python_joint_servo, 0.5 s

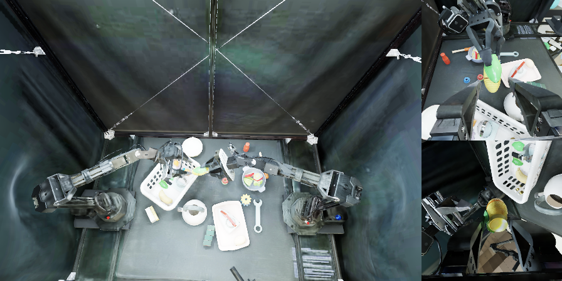R joints -24 -6 19 51 26 57, 123 20 283, 1 87 -49, -44 -44 -78, 35. L joints 34 -22 29 -55 39 63, 123 83 305, -6 -89 -46, -100 4 5, 43. Camera -228 1 1248, 45 0 -89, 2 -100 1
right.servo_j([-0.422, -0.097, 0.328, 0.886, 0.457, 1.002])
right.gripper.move(0.035)
left.servo_j([0.589, -0.376, 0.513, -0.958, 0.686, 1.100])
left.gripper.move(0.043)

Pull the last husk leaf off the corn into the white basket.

right.gripper.move(0.000)
left.servo_j([0.579, -0.356, 0.505, -0.959, 0.677, 1.105])
